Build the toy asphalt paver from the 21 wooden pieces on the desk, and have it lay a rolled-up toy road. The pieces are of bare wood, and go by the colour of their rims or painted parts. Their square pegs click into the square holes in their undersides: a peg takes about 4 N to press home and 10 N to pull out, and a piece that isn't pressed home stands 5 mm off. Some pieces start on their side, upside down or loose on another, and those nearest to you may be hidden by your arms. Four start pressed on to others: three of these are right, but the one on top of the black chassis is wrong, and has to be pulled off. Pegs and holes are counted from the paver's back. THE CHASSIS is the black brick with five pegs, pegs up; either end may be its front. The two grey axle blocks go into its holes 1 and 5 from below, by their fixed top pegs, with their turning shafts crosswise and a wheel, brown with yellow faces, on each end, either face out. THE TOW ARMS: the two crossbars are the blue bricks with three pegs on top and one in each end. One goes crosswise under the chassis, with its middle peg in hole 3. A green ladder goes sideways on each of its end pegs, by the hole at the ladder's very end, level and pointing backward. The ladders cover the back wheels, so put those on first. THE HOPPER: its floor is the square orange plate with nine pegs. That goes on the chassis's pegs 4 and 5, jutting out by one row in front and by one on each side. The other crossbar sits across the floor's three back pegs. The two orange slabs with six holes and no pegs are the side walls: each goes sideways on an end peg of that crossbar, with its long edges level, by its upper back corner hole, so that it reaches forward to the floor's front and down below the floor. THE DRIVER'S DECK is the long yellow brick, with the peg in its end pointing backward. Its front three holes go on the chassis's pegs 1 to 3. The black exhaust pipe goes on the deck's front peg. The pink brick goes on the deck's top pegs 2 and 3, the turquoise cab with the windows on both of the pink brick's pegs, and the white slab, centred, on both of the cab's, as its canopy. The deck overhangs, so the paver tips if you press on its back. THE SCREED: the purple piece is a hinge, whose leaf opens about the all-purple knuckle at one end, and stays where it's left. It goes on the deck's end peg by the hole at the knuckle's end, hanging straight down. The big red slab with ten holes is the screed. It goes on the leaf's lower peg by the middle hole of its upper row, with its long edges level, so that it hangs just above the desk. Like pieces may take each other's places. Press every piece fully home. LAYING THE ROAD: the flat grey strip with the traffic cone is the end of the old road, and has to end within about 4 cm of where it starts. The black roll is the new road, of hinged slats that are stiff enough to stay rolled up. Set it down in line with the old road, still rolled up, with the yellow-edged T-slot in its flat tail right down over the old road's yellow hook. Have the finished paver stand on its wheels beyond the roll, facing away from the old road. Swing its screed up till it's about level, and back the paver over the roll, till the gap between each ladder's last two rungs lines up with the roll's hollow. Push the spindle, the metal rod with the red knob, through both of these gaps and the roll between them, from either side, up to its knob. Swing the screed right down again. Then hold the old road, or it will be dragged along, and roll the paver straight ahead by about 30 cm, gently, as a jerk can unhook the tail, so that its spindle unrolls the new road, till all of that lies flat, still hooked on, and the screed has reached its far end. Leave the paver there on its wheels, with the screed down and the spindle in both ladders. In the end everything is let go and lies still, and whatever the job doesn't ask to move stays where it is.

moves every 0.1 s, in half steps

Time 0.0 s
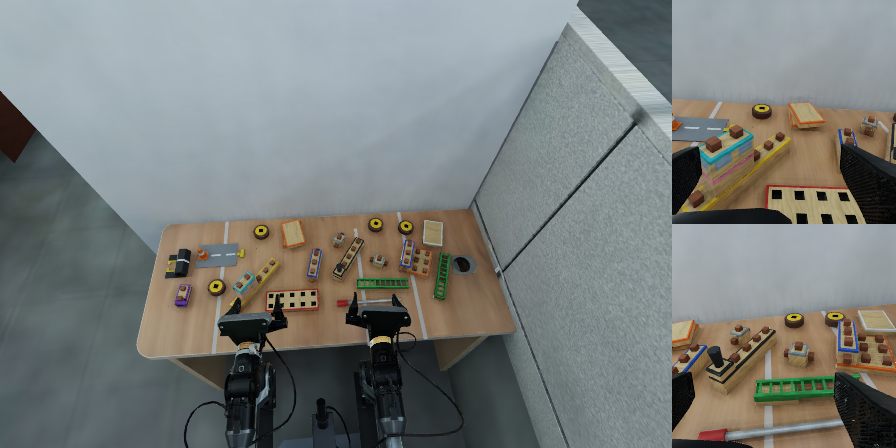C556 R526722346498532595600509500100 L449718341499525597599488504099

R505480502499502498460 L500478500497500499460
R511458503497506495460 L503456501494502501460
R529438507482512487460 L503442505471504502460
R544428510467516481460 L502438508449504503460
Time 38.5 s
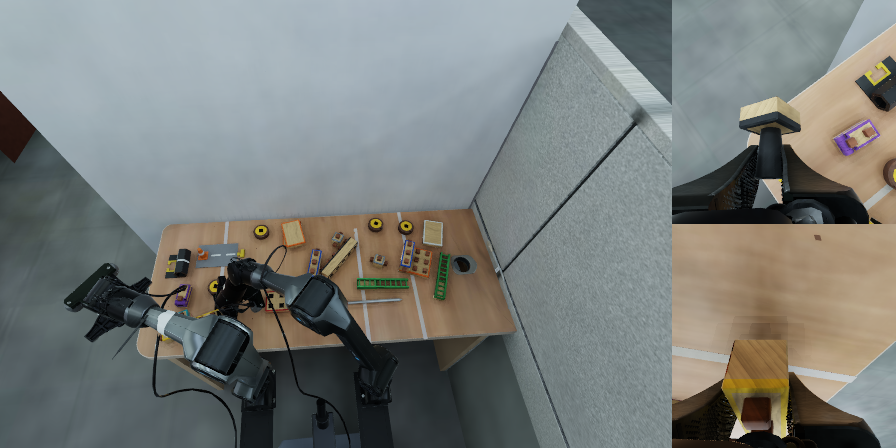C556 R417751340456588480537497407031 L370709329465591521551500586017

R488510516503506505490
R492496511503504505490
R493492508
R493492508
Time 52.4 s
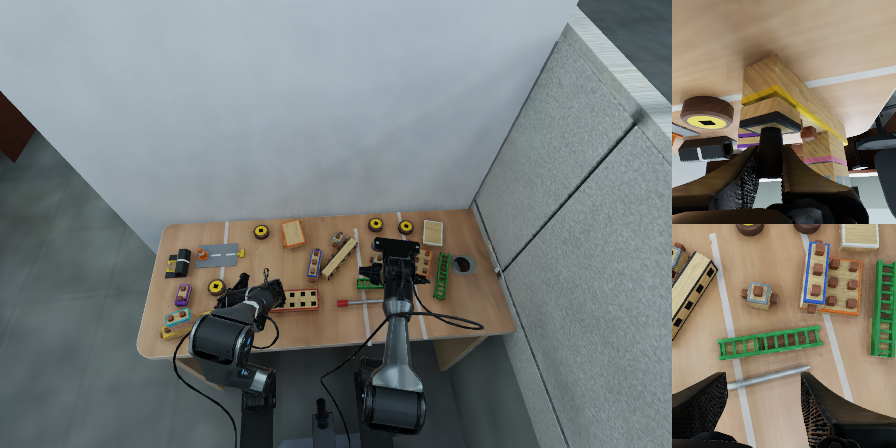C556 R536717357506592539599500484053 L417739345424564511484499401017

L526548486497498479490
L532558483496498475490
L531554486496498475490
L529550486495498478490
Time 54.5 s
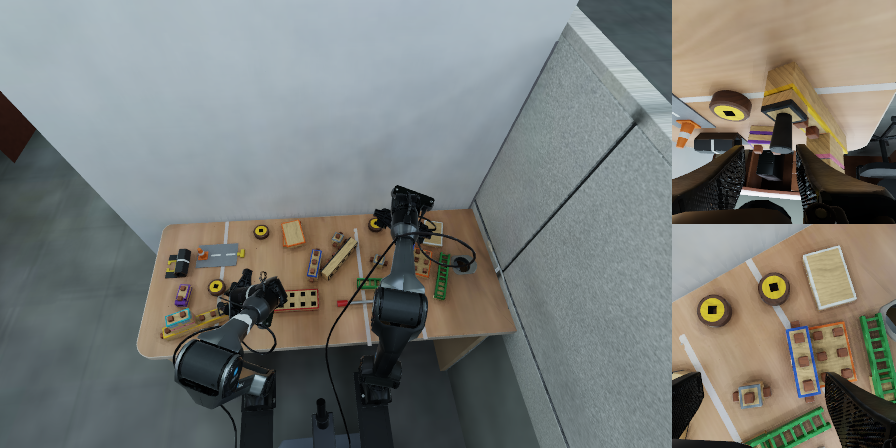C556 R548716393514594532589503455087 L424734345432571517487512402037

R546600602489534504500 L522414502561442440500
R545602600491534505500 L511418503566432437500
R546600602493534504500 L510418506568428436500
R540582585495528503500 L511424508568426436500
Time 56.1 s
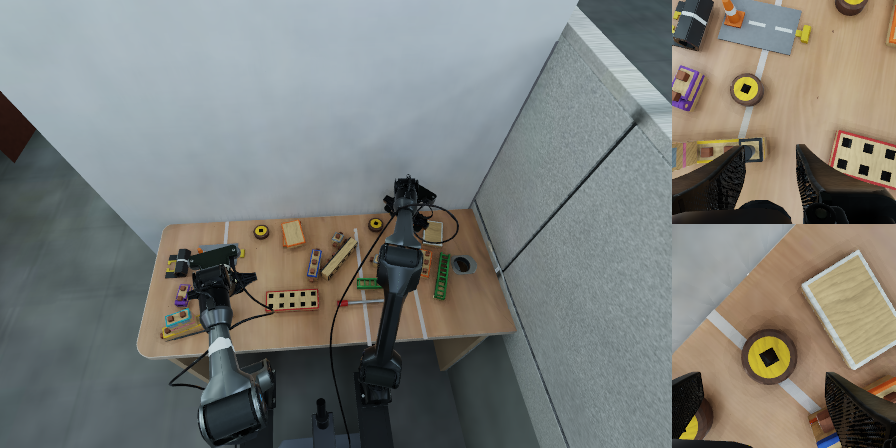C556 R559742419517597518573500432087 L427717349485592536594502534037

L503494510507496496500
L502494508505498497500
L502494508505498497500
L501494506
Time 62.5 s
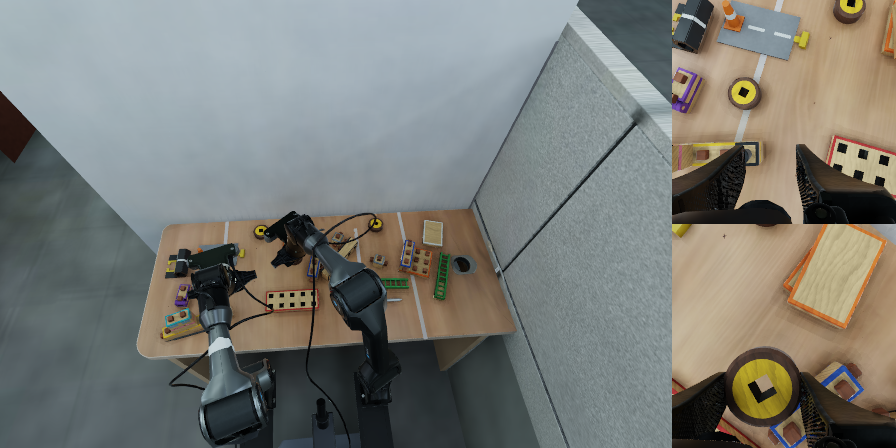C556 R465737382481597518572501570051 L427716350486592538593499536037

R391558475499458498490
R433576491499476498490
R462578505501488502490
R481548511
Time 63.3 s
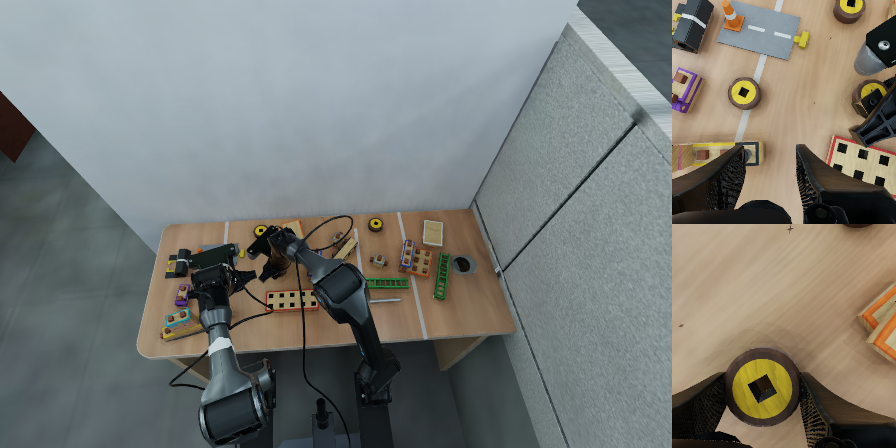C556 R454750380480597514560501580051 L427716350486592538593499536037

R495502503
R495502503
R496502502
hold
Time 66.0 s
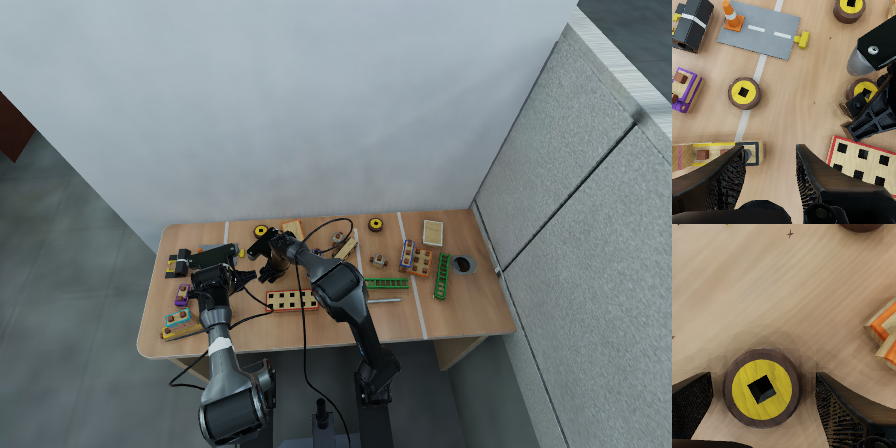C556 R452753381476596517561501579074 L428716350486592538593499536037

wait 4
R508476493
R515452490
R528410480
R539378475
R582402476496516497500
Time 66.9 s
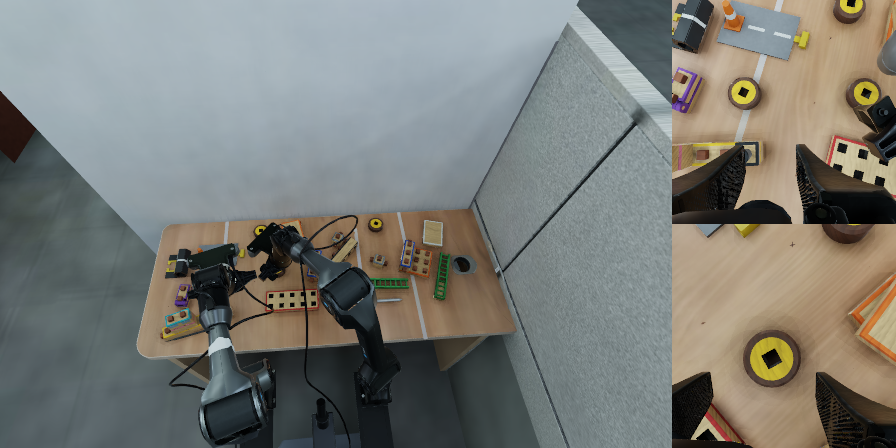C556 R455743378476596516560502580074 L428716350486592538593499536037

R618436479495530496500
R648474479493540495500
R660496477490544494500
R660498477490544494500
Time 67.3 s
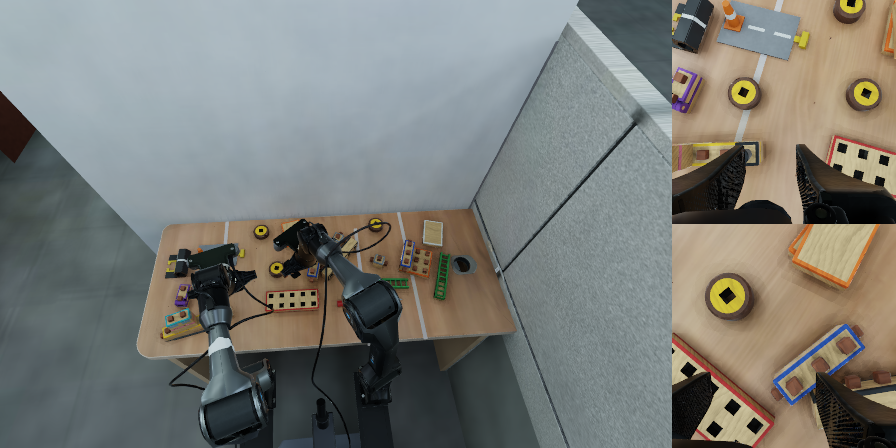C556 R478735375481597517575503566074 L428716350486592538593499536037

R658496476492544493500
R657496474492544493500
R657496474492544493500
R658498473492542493500
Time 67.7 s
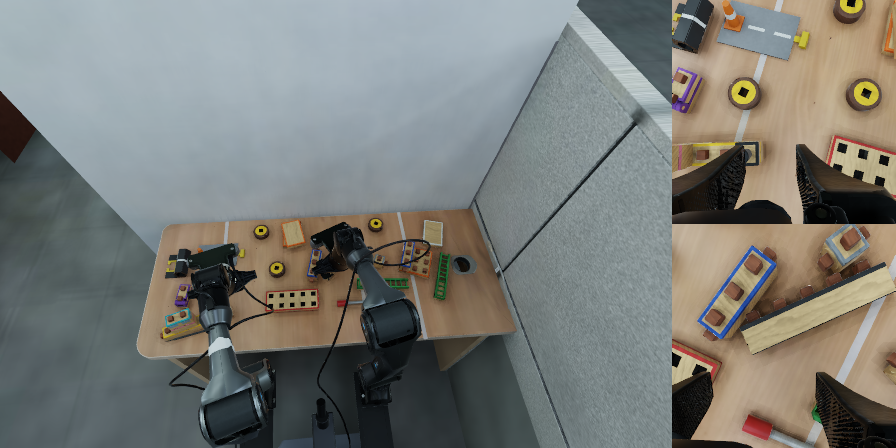C556 R503734372487598518590504544074 L428716350486592538593499536037

R657496471492542493500
R656496470492540493500
R656496470489540492500
R656498468489540492500
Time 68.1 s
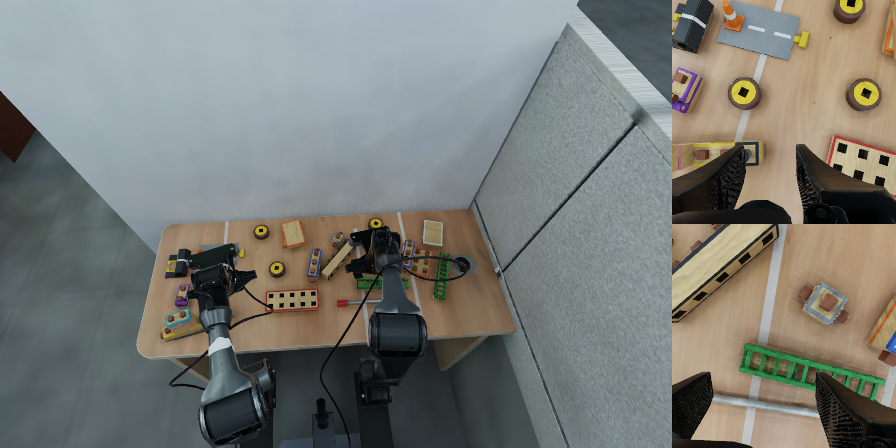C556 R528734369493598516598503521074 L428716350486592538593499536037

R655498466489540492500
R654494469490540494500
R653492472490540494500
R654494473490540494500
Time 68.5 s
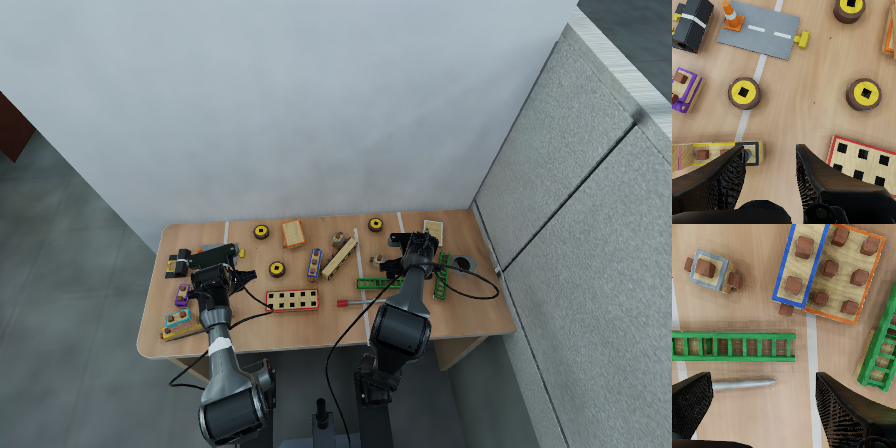C556 R550734365499599513600502499074 L428716350486592538593499536037

R653496472490540494500
R648506470487538498500
R641514471486536499500
R592538477482524505500
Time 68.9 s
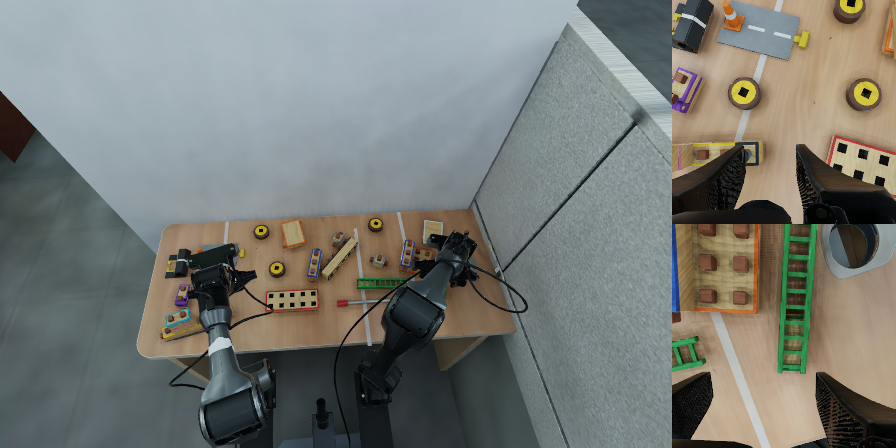C556 R577736362503600508597499475074 L428716350486592538593499536037

R548556483480512509500
R514544488486504508500
R505520493491500505500
R504502495
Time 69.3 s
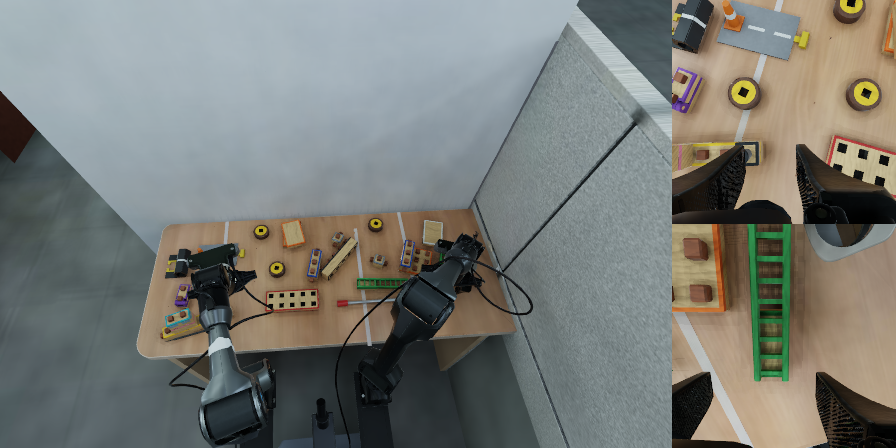C556 R580742360499600501596502472074 L428716350486592538593499536037

R504498495
R504496495
R504496495
R504496495
R503498496
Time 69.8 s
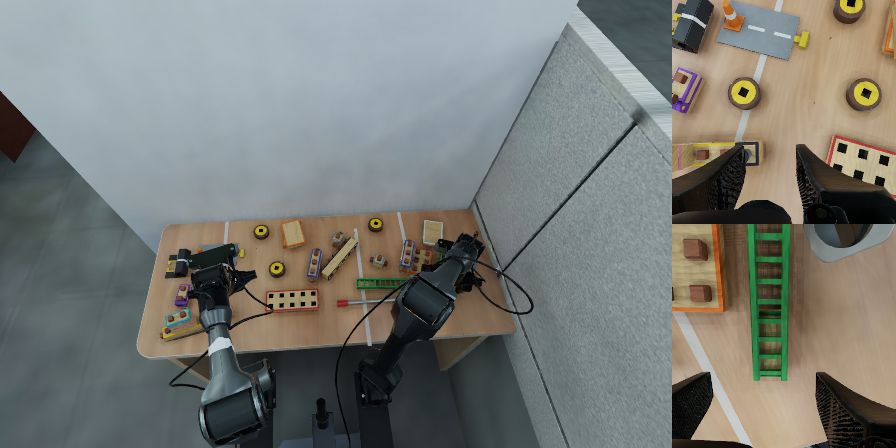C556 R580742360499600501596501473074 L428716350486592538593499536037

R503500496
hold
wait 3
R499508498500502500494
R501518497499502498494
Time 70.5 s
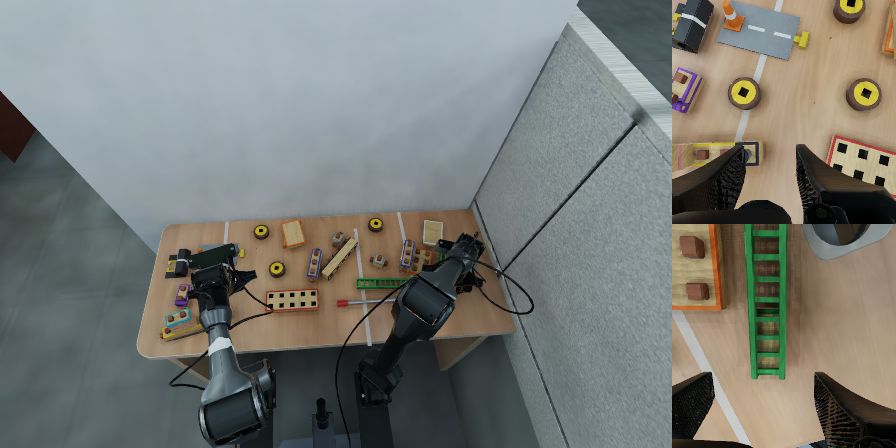C556 R580742360499600500596501472070 L428716350486592538593499536037

R500534496
R499548494
R498556496
R500558500
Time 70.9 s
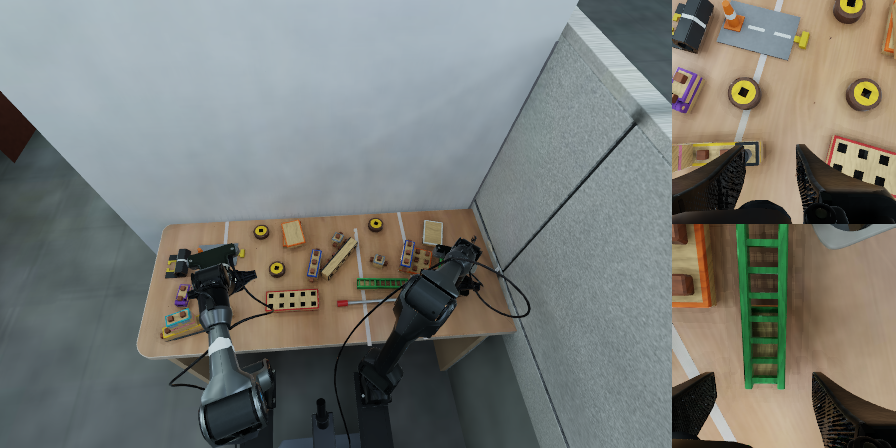C556 R580749359499600499596501473069 L428716350486592538593499536037

R500550500
R500540500
R500524500
R500514500
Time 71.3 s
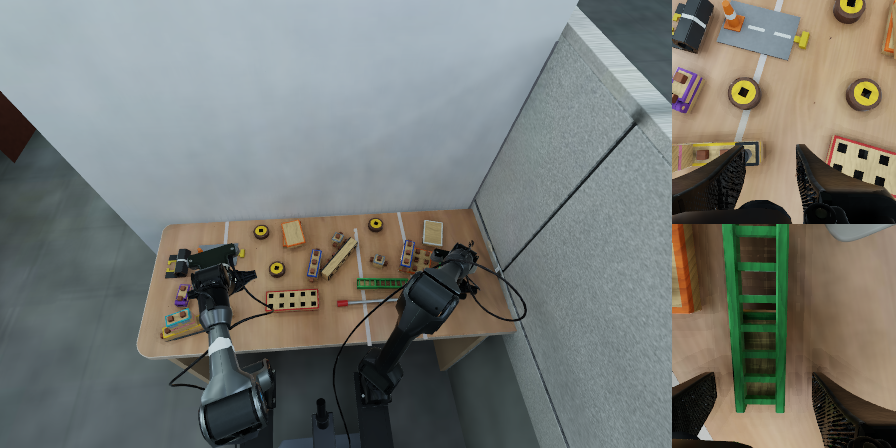C556 R580754359499600499596501473069 L428716350486592538593499536037

R499508498
R499506498
R499506498
hold
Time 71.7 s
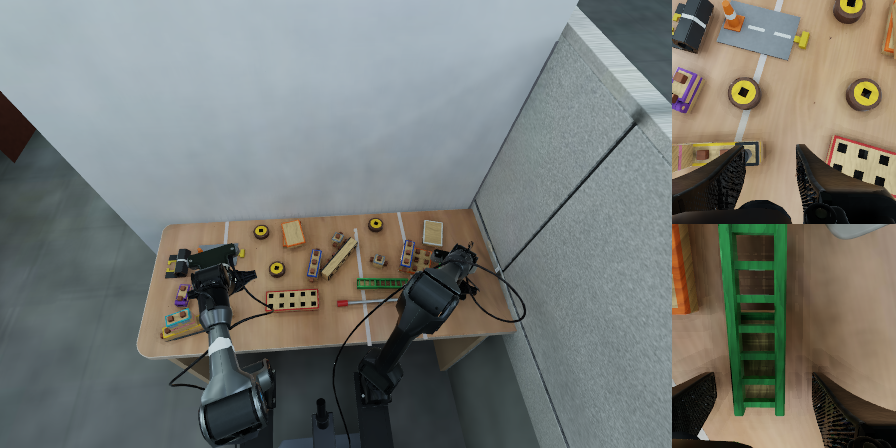C556 R580755359499600499596501472069 L428716350486592538593499536037

hold
hold
hold
hold
R500500500500500500460
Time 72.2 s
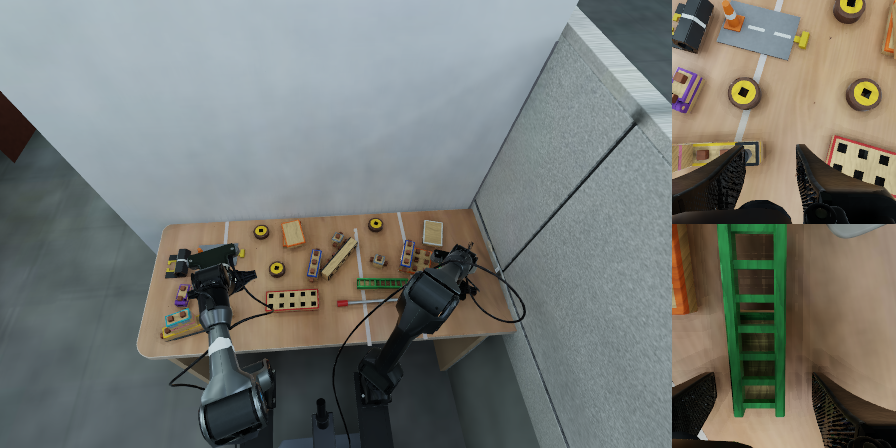C556 R580755359499600499596501472061 L428716350486592538593499536037

R500500500500500500460
R500500500500500500460
R500500500500500500466
R500500500500500500469
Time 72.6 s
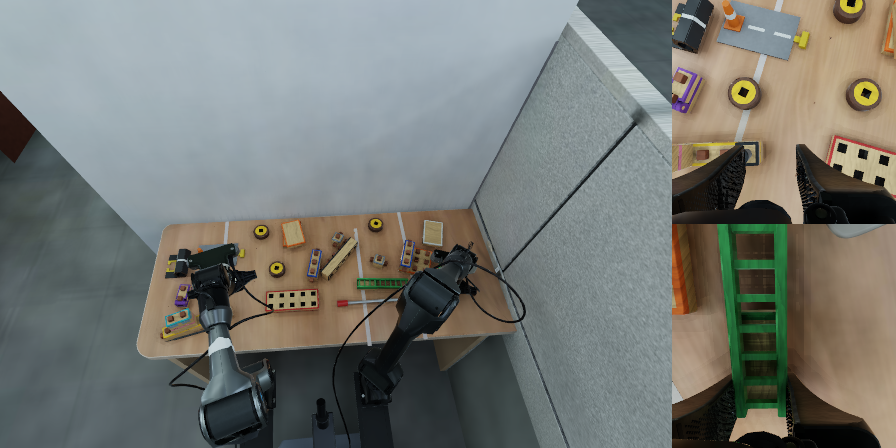C556 R580755359499600499596501472031 L428716350486592538593499536037

R500500500500500500470
R500500500500500500470
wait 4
R498474501
R497448499
R485408497502490499490
R471378497504480498490
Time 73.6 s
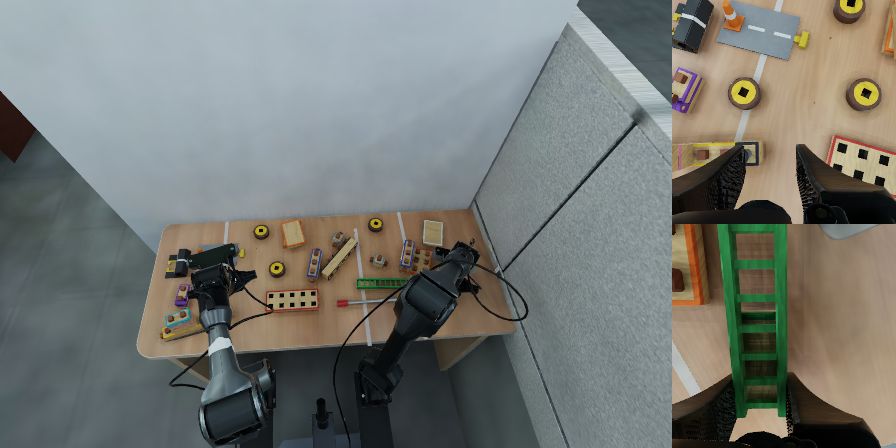C556 R579748358499600499596500473031 L428716350486592538593499536037

R424406489504448498490
R380444481502420499490
R350478475500402500490
R342492470498396501490
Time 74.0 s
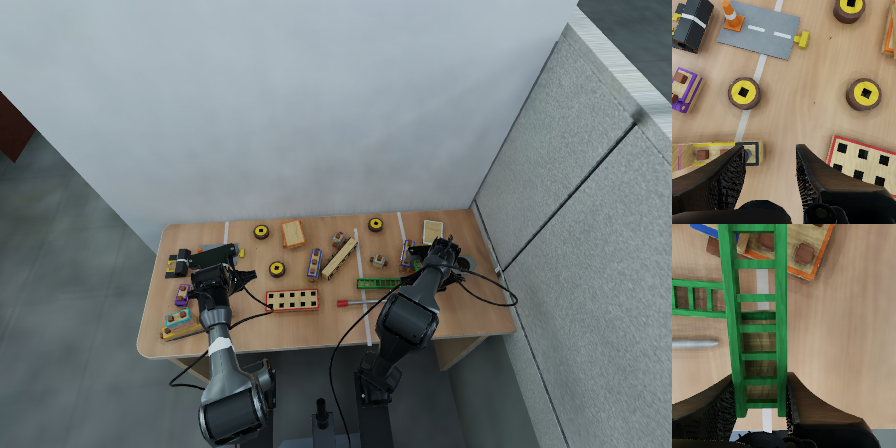C556 R561739354500600499599500513031 L428716350486592538593499536037

R343494471500396500490
R344492473500396500490
R344492473503396501490
R345492470501398502490
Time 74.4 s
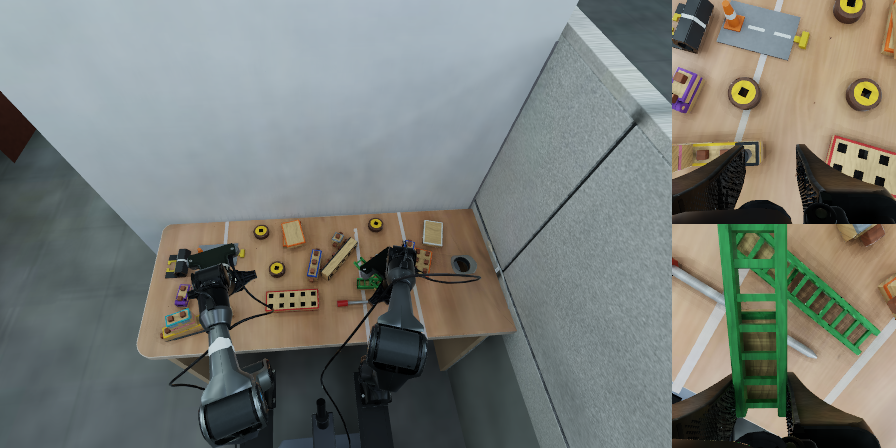C556 R538738350500600499580500560031 L428716350486592538593499536037

R346492468501398502490
R345492466501398502490
R343492462498398501490
R344494460498398501490
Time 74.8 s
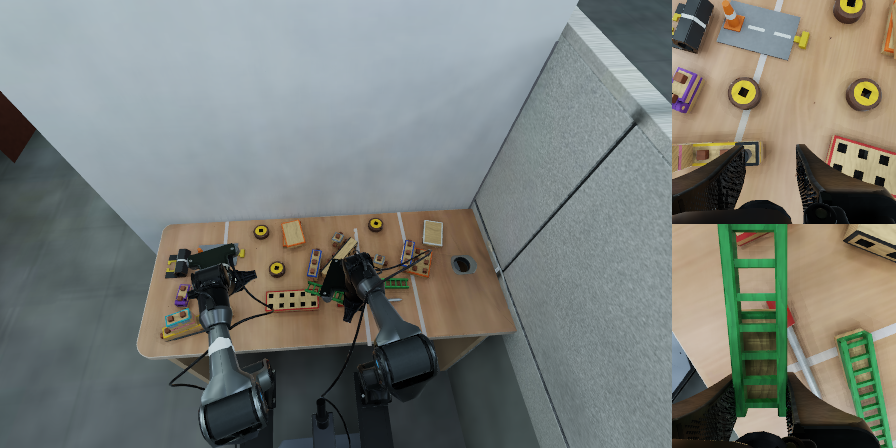C556 R510738345501600501526499596031 L428716350486592538593499536037

R370524466496416502490
R394554476496434502490
R435572490499462503490
R466578496502482504490
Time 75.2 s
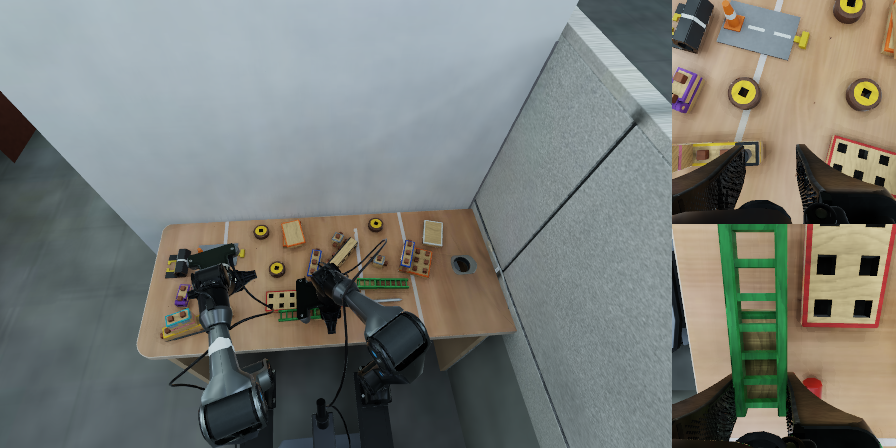C556 R495746341502600499492501600031 L428716350486592538593499536037

R485552497500492504490
R490524499
R491506500
R492500498
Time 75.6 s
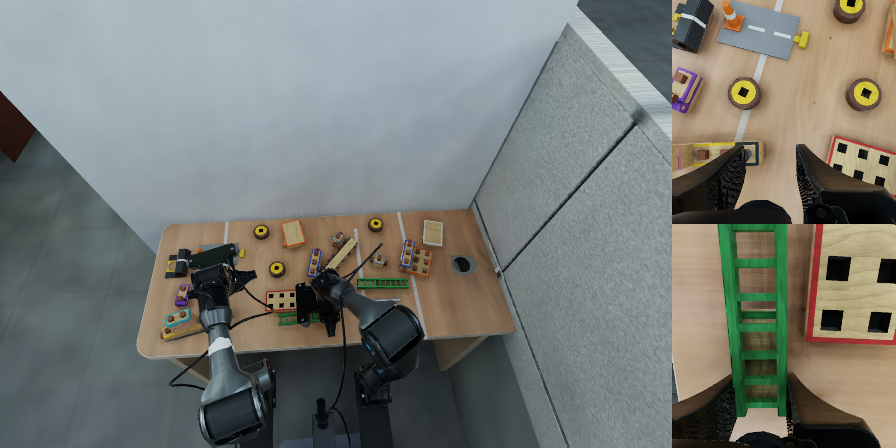C556 R494751341501600500490500600031 L428716350486592538593499536037

R494500497
R494500497
R495500496
R496500497
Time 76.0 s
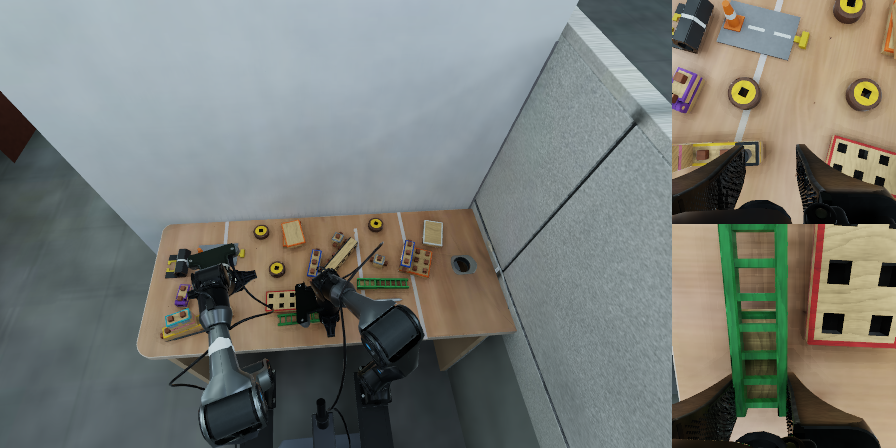C556 R494751341500600499490501600031 L428716350486592538593499536037

hold
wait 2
R501506502500502500490
R503510501
R503514501
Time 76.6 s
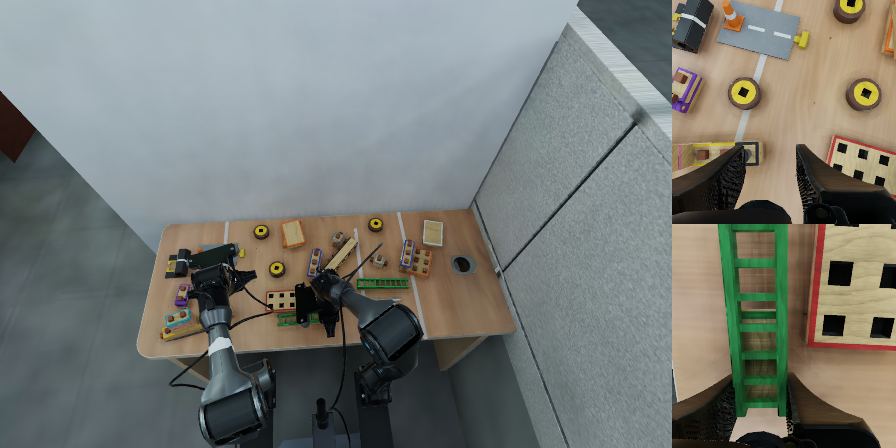C556 R494751341500600499490501599031 L428716350486592538593499536037

R504516500499504498490
R504514500
R503514501
R503512501
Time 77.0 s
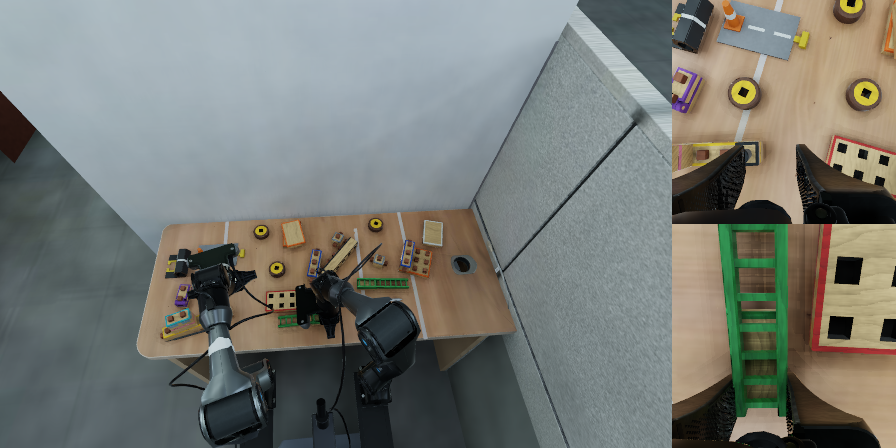C556 R494754340500600498490502599031 L428716350486592538593499536037

R503512501
R503512501
R503514501
R503512501
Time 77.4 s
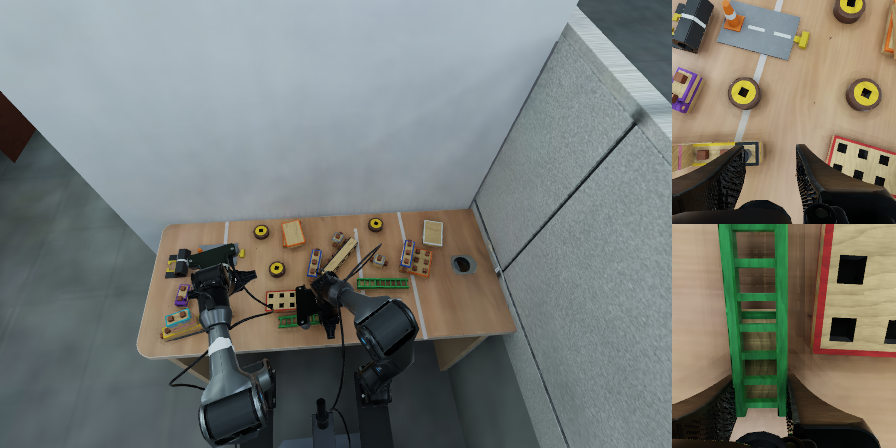C556 R494755340500600498490502599031 L428716350486592538593499536037

R500500500500500500490
hold
R502500499
R502498499
R502496499
R502496499
R502496499500502500523 L500500500500500500506
R502496499500502500523 L500500500500500500506
R502496499500502500519
hold
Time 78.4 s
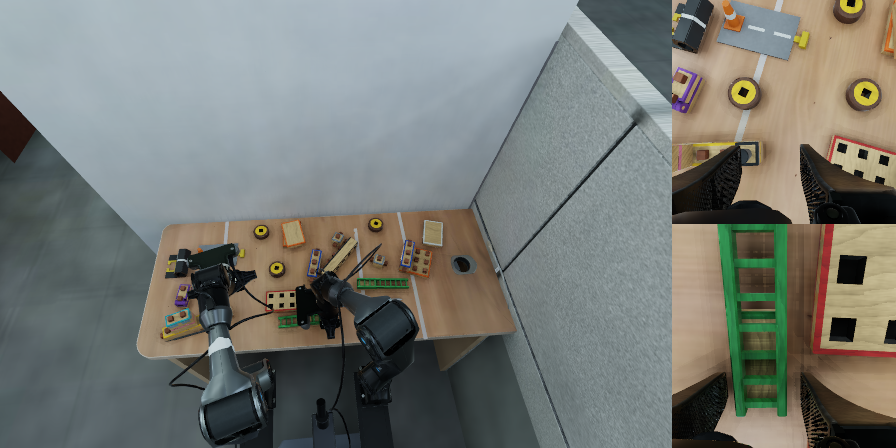C556 R494755340500600498490502599053 L428716350486592538593499536043

hold
hold
hold
hold
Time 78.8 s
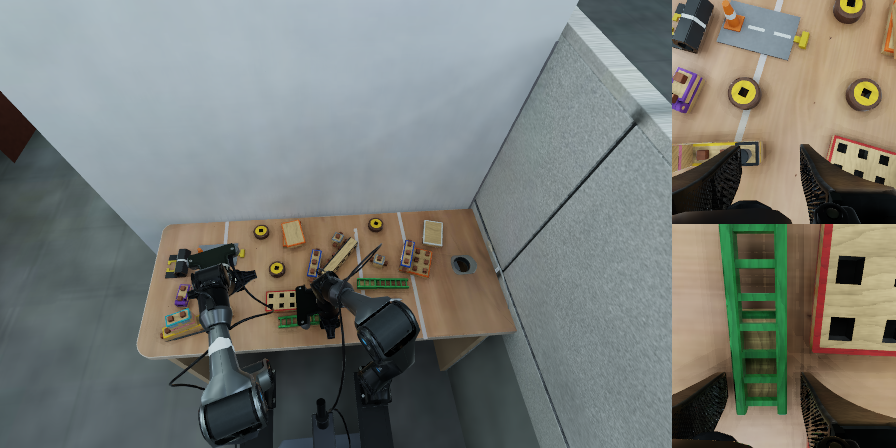C556 R494754340500600499490501599053 L428716350486592538593499536043

hold
R501474502 L524508510500510500500
R501450502 L545514521500520500500
R523422513506528506500 L584528537498536501500
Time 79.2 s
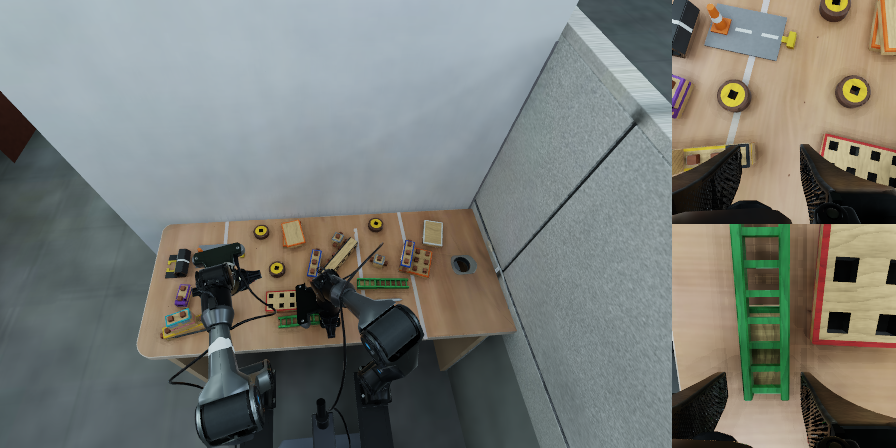C556 R494750340500600499492501600053 L432716352490591539596499529043

R544408522513558511500 L610540547496548502500
R569414531518590516500 L625548555496554502500
R583424535519608519500 L629550557496556502500
R590432540523618522500 L632550558496556502500
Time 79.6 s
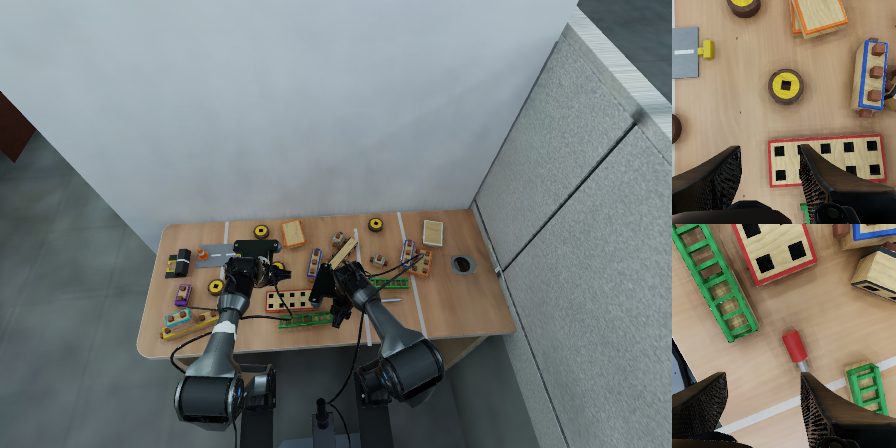C556 R504738344494600508532494595053 L450722359500592539600499503043

R593434541523620522500 L632548558496558502500
R593434541526620522500 L634542562498558501500
R594432542526620522500 L635538563501560502500
R594430542526620522500 L638538562502560499500
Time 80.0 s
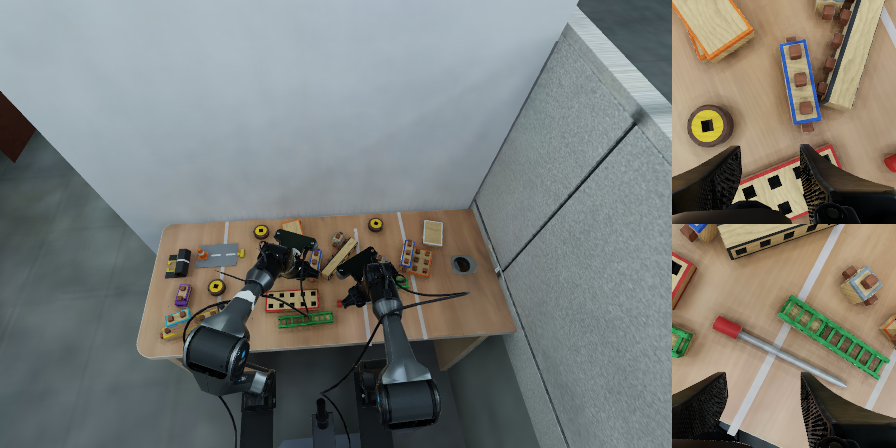C556 R522726351495596527589492544053 L474731370512594533594500467043

R595430541526620522500 L640540561502560499500
R581440536521600518500 L618534550501550497500
R566450530519582515500 L597528541499540498500
R542470518513546507500 L556516524500524500500
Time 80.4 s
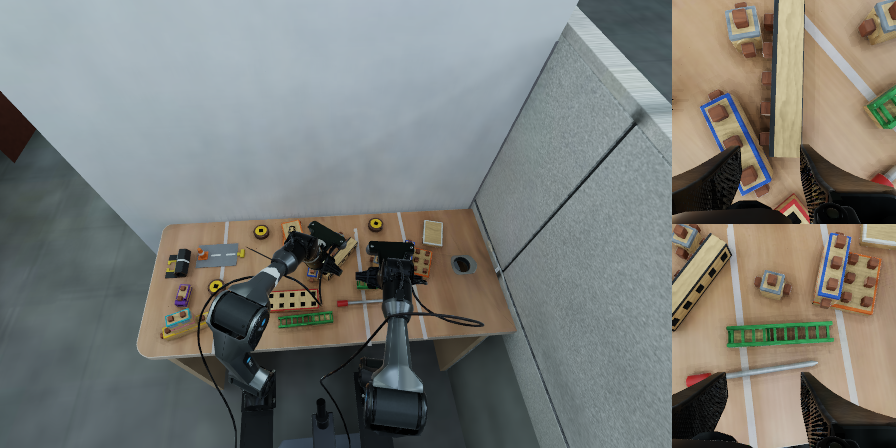C556 R534718356503593537599501490053 L491736377521594527582499442043

R523482513507522501500 L529506512502512499500
R511490508504506498500 L511502503
R509490509 L507502501
R507492508 L507502501
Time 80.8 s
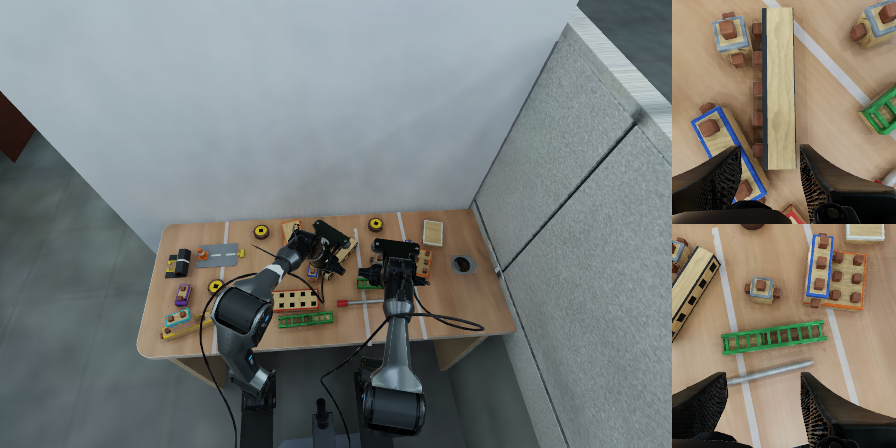C556 R535717356504592538599502484053 L493737378521594527580499440043

R507492508 L507502501
R506494506 L505502502
R505498504 L504502500
R502500504
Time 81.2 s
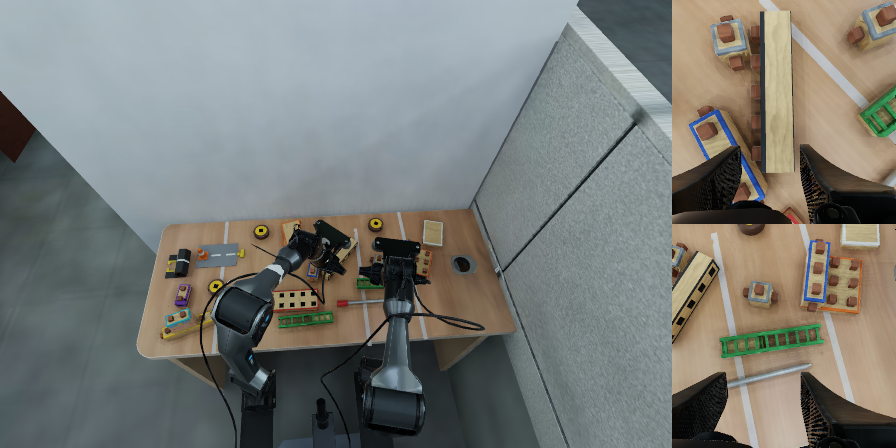C556 R536716357505592539599501484053 L494737378522594527580499440043

hold
hold
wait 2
L501510502
L504518503
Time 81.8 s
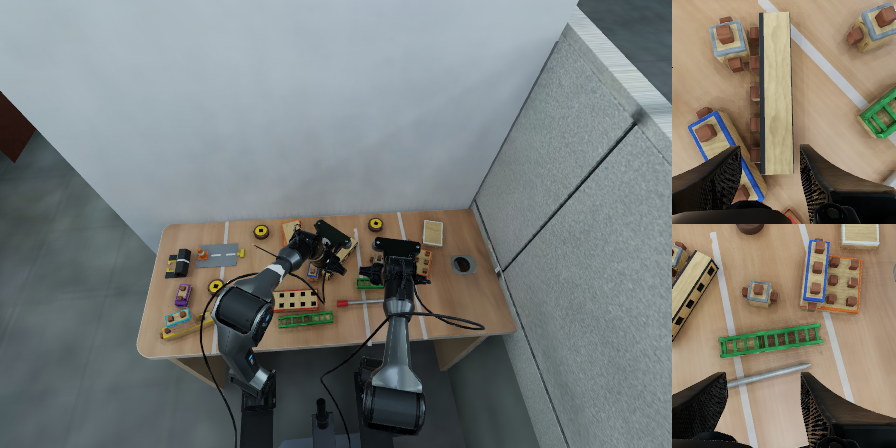C556 R536716357506592539599501484053 L494737379522594527580499440043

L506532503
L508544502
L510552506
L509552509
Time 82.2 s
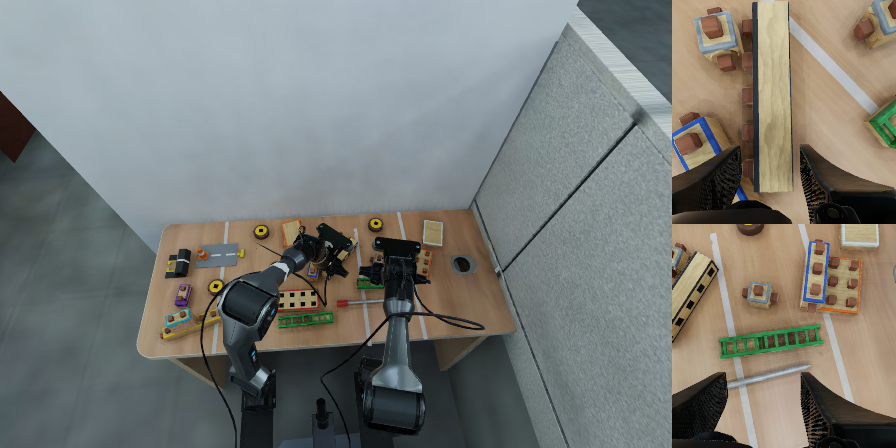C556 R536716357506592539599501484053 L496744380522594527580499440043

L507542508
L506534506
L504520503
L500510500
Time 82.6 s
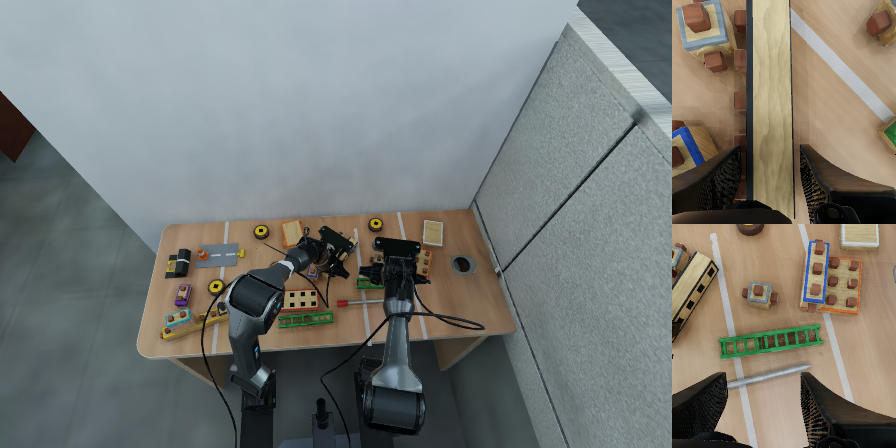C556 R536716357506592539599501484053 L497749381522594527580499440043

L498504496
L498502496
L498504496
L498504496
L498502496
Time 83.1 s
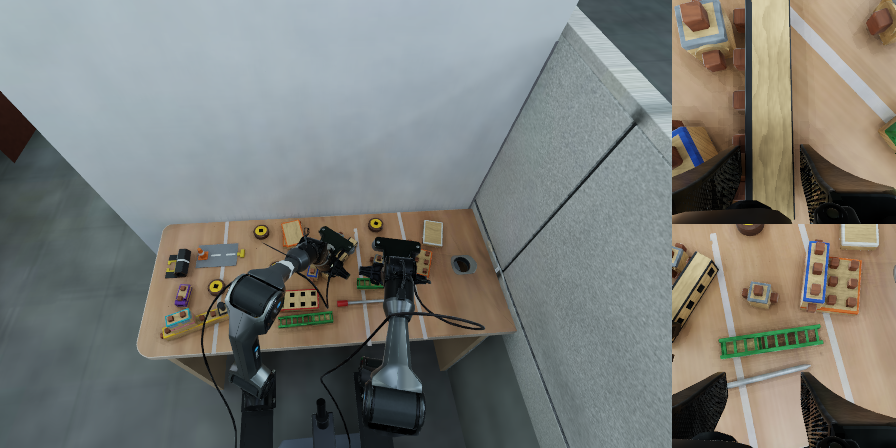C556 R536716357506592539599501484053 L497749381522594527580499440043

hold
hold
L499500498498500501460
L499500498498500501460
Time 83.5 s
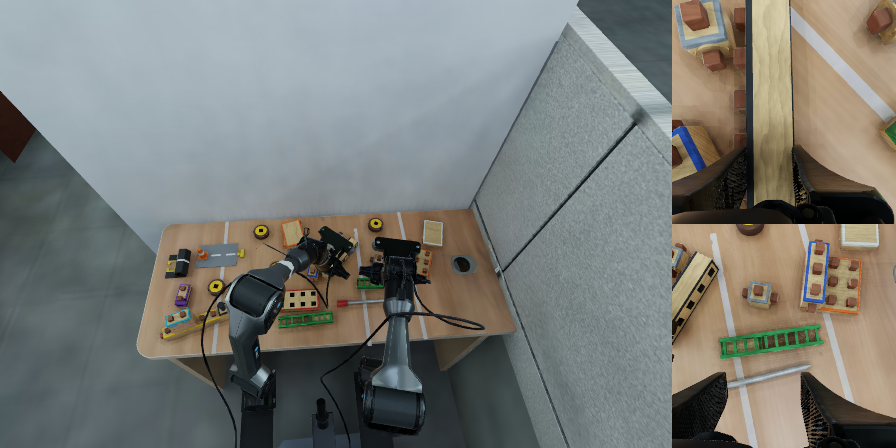C556 R536716357506592539599501484053 L497749381522594527580499440031

L499500498498500501469
L499502498498500501469
L499500498498502501469
hold
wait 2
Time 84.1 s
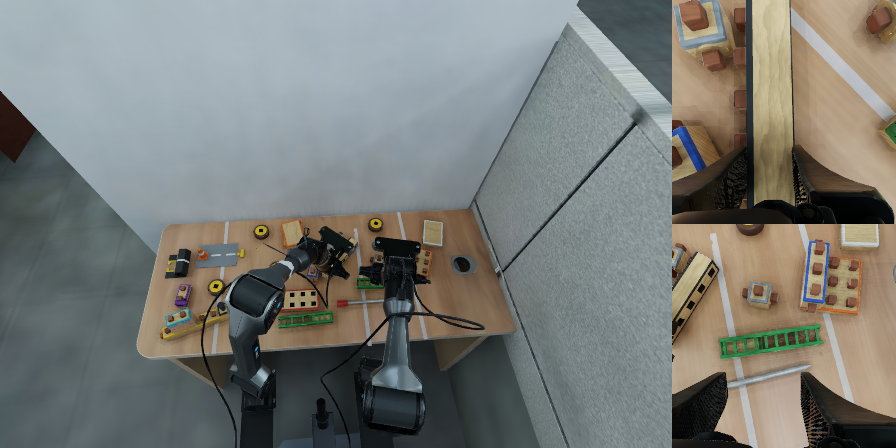C556 R536716357506592539599501484053 L497749381522594527580499439031

hold
L499476498
L500450500
L484406500491466484490
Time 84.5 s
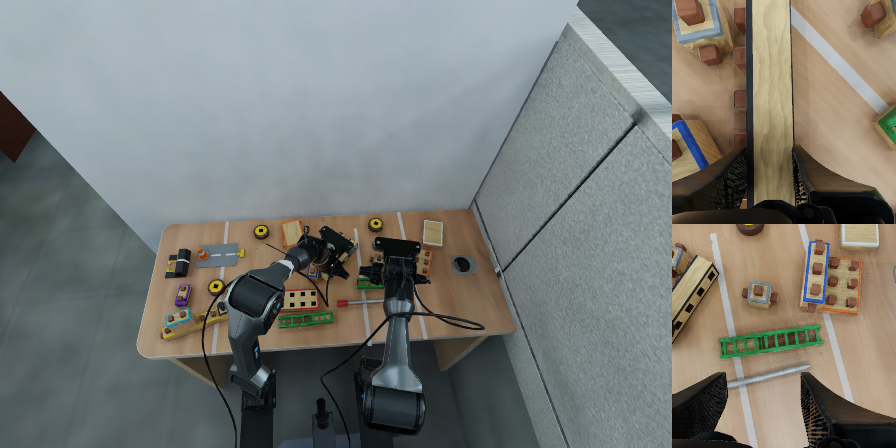C556 R536716357506592539599501484053 L496747379521595523580497440031

L468370504486434469490
L456346510481404456490
L448344510475390450490
L448354505471386447490
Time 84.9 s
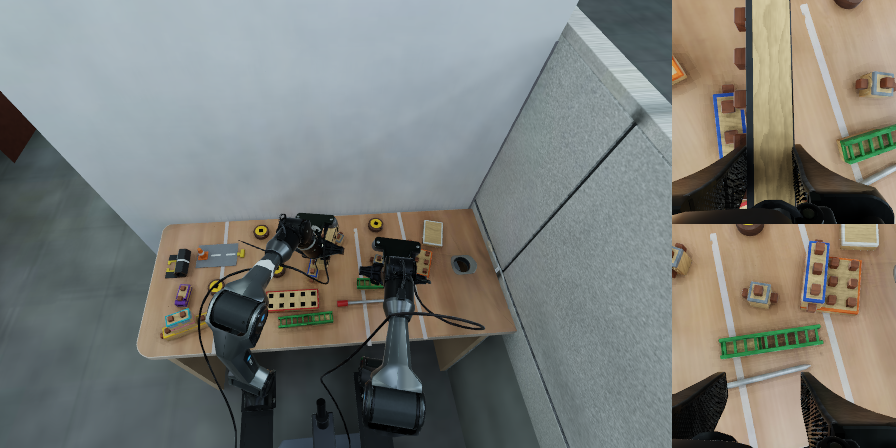C556 R536716357506592539599501484053 L489725380529593523596474486031

L447364504469386446490
L449400507464388442490
L450432513460392440490
R478500510505488504500 L452462517457396437490
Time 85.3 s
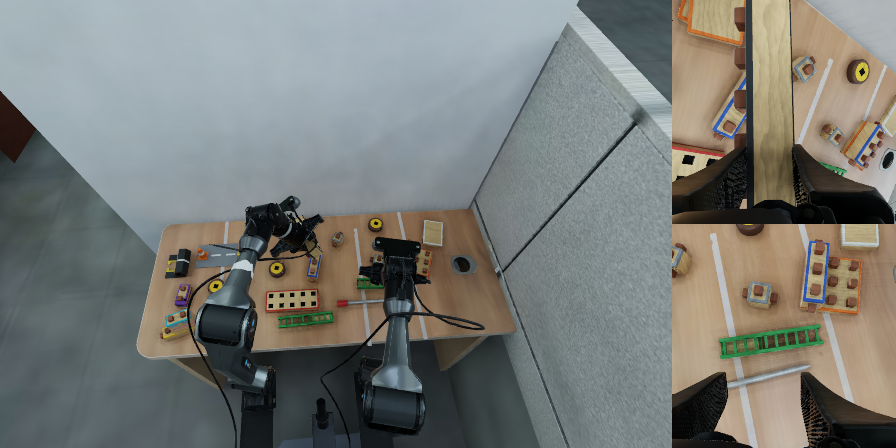C556 R536716357506592539599501484053 L480712380541588524573453550031

R455498522510476510500 L453474519457398437490
R415498540519454519500 L452480521454398436490
R382500551526438527500 L451488520451398435490
R362502557528428530500 L451490520451400435490
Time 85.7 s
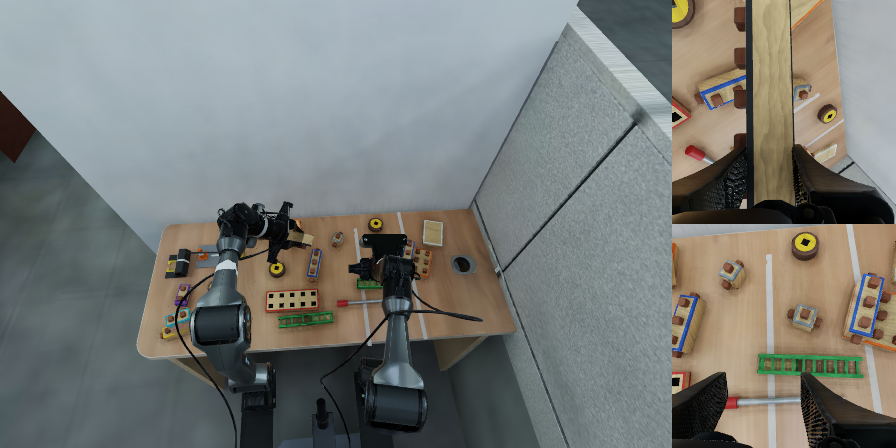C556 R523715364486586548599511508053 L472710383554579529516456589031

R358502557529426532500 L450494518451400435490
R358502557529426532500 L451494520451398435490
R358500557531426531500 L448492521451398435490
R359498554532426533500 L441490525453396434490
